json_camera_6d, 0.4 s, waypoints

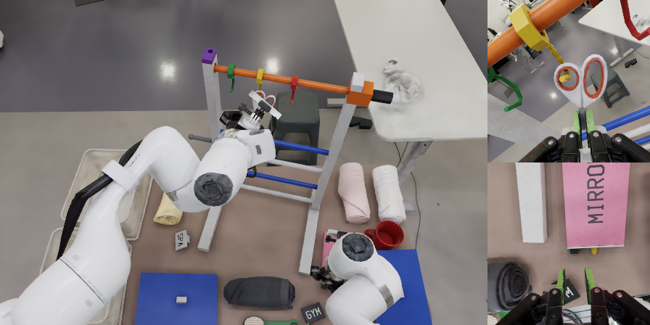R 257 356 1122, 2 49 87, 99 14 -9, 28. L 19 -115 954, 22 -49 84, 84 53 8, 9. Camera 1233, 0 -55 -84
{"right": {"position": [0.257, 0.356, 1.122], "rotation": [0.165, -0.862, 0.480, 0.986, 0.137, -0.094], "gripper": 0.028}, "left": {"position": [0.019, -0.115, 0.954], "rotation": [0.487, -0.694, -0.530, 0.844, 0.529, 0.083], "gripper": 0.009}}

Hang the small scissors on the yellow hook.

{"right": {"position": [0.257, 0.356, 1.123], "rotation": [0.169, -0.863, 0.476, 0.985, 0.139, -0.098], "gripper": 0.028}, "left": {"position": [0.021, -0.117, 0.964], "rotation": [0.457, -0.639, -0.618, 0.858, 0.500, 0.118], "gripper": 0.000}}
